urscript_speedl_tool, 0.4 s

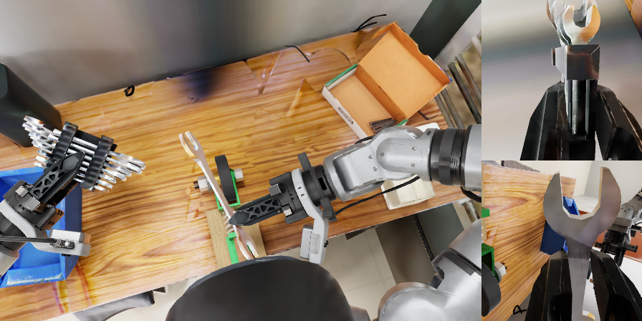R -2 532 93, -88 38 -29, -31 -91 -26, 17. L -213 493 163, 62 4 78, -14 99 7, 19. Camera 698, 0 95 31, 100 0 0

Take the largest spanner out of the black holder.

speedl(in_tool([-0.007, -0.018, 0.040, 0.35, -0.03, 0.02]), a=5) # right
rq_move(255) # right
speedl(in_tool([-0.001, 0.000, -0.001, 0.01, 0.00, -0.01]), a=5) # left
rq_move(255) # left
